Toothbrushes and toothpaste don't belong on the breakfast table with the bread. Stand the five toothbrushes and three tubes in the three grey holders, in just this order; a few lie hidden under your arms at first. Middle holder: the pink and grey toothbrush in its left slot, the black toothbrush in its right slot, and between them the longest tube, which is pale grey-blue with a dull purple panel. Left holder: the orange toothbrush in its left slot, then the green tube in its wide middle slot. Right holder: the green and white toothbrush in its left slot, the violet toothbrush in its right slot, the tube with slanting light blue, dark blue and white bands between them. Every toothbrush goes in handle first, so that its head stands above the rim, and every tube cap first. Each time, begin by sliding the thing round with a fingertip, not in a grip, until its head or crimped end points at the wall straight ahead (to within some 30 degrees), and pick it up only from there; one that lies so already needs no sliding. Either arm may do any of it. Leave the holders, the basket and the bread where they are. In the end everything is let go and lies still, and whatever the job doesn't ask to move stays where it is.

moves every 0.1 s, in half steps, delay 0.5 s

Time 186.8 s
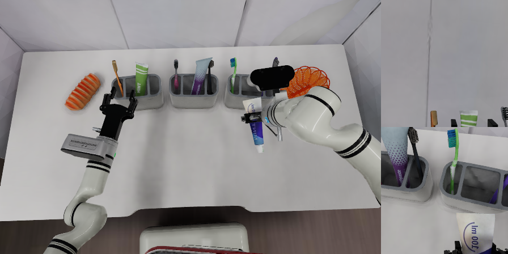C573 R544685314490593535598503522040e592619252 L452674327519508598598497481048e422642201

R507462534531488516490
R505466536531494518490
R505468536531500518490
R503472538533506517490
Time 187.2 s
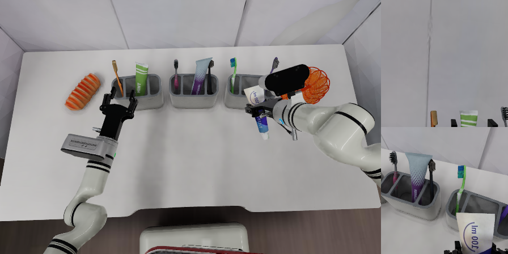C573 R544677320478584550593503536040e600620244 L452674327519508598598497481048e422642201

R503476538531510518490
R501482536531514518490
R501482538531516518490e442560450
R498492520517510511490
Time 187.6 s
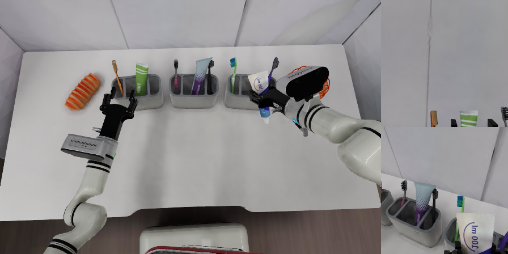C573 R544668328464565567590504544040e604624231 L452674327519508598598497481048e422642201

R497494518515508509490
R500492522519508509490
R500496520517508509490
R495496514513504507490
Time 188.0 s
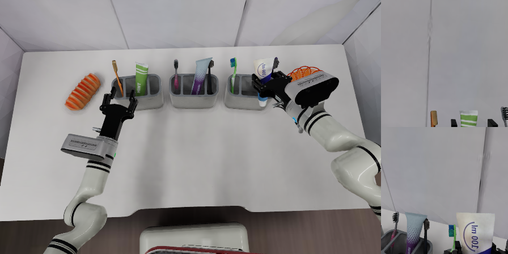C573 R545664336464546581592504539040e600632222 L452674327519508598598497481048e422642201

R495496512510504505490
R499498510510504505490
R499496510510502505490
R499498510508502503490
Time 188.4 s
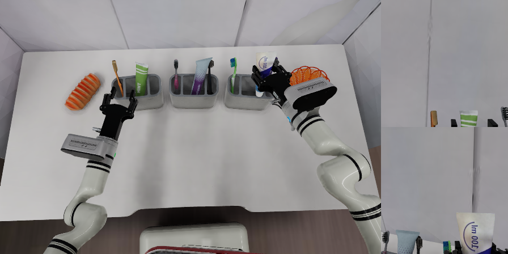C573 R546662341467531589594505533040e592638218 L452674327519508598598497481048e422642201

R497496510508502503490
R497494512510502503490
R496498506506502502490
R494498500
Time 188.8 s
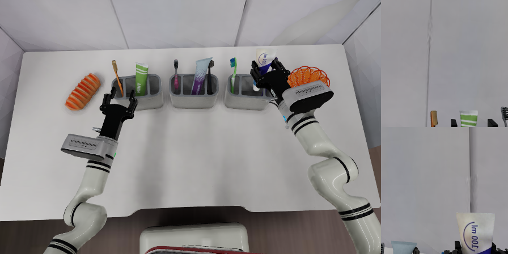C573 R545661343468524592595506531040e589640217 L452674327519508598598497481048e422642201

hold
hold
hold
R500512500
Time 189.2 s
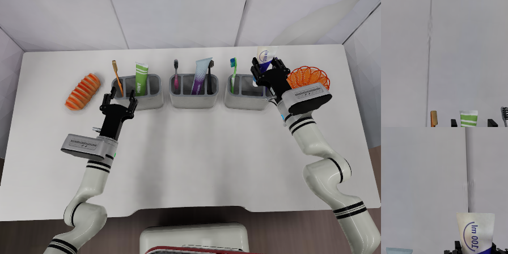C573 R546661345470519593595506530040e587641217 L452674327519508598598497481048e422642201

R500526500
R498550498
R498560496
R498568496
R496566498
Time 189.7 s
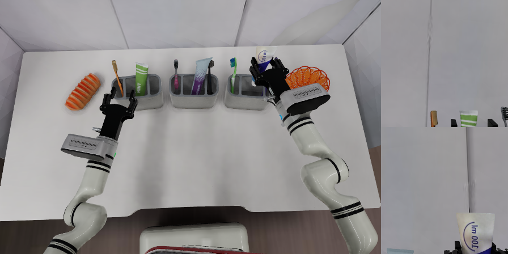C573 R545661345470518594595506529040e586641217 L452674327519508598598497481048e422642201

R494550498
R494542498
R496544500
R494542498
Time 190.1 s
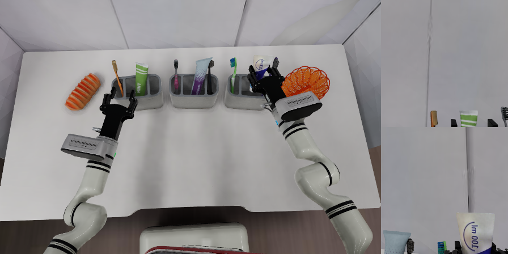C573 R546673345470519594595506529040e586642219 L452674327519508598598497481048e422642201

R492526501
R492510501502498502519e497496518
R494500500502498502519
R502494502502500502517
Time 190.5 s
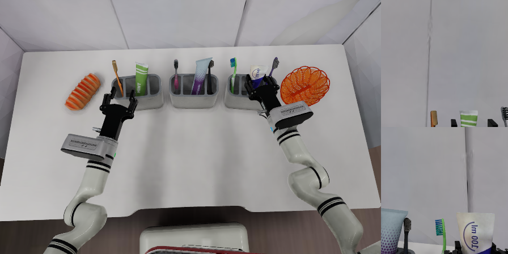C573 R546684344470518594596506529040e584642222 L452674327519508598598497481048e422642201

hold
hold
hold
hold
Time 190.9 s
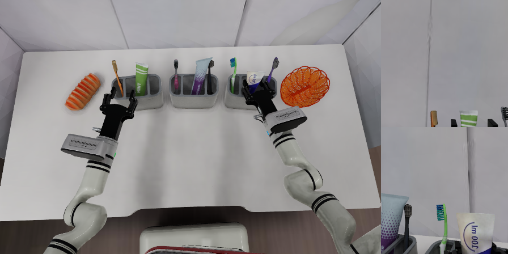C573 R545689344470518594595507530047e582642226 L452674327519508598598497481048e422642201

R505492486
R510482471
R518470452
R525462440
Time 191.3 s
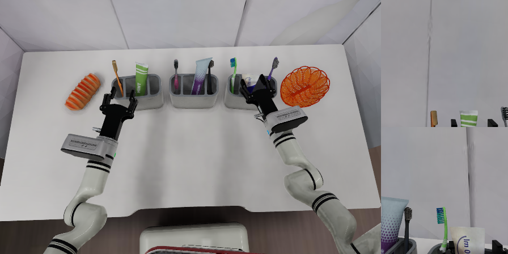C573 R545689344469517594595507530057e583641225 L452674327519508598598497481048e422642201

R531452429
R534450421
R522472450
R513500483
hold
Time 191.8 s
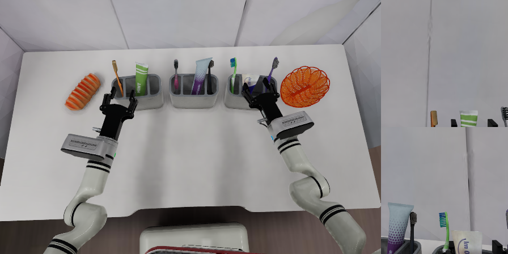C573 R546683338469516594595507530057e586641217 L452674327519508598598497481048e422642201

hold
hold
hold
hold
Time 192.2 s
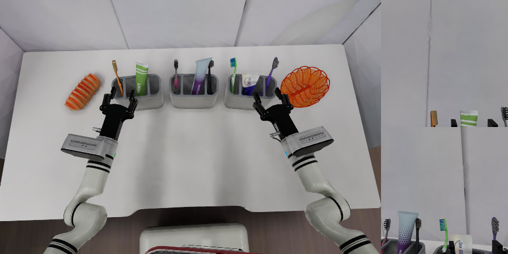C573 R551675326470517594595507530057e592639202 L452674327519508598598497481048e422642201

hold
hold
hold
hold
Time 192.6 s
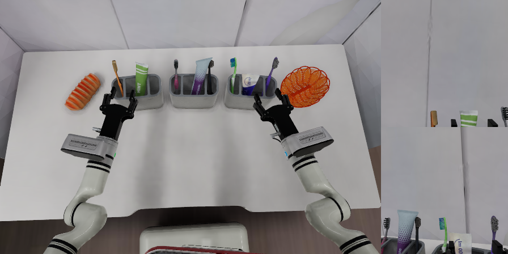C573 R551675326470517594595507530057e592639202 L452674327519508598598497481048e422642201

hold
hold
hold
hold
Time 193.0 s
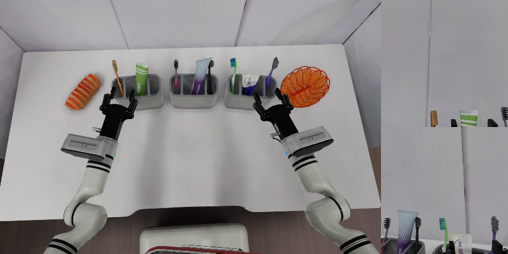C573 R551675326470517594595507530057e592639202 L452674327519508598598497481048e422642201

done
